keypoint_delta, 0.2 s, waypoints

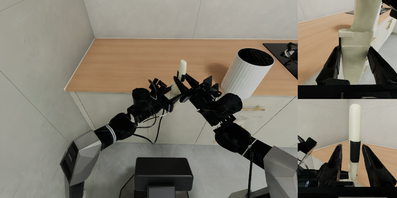R 108 338 407, -58 -32 75, 79 1 61, 38. L 104 426 418, 79 1 61, 61 0 -79, 48. Camera 753, -1 75 66, 100 1 0

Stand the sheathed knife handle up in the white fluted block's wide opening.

R500500500531500524471499477 L500500500474500534526500466
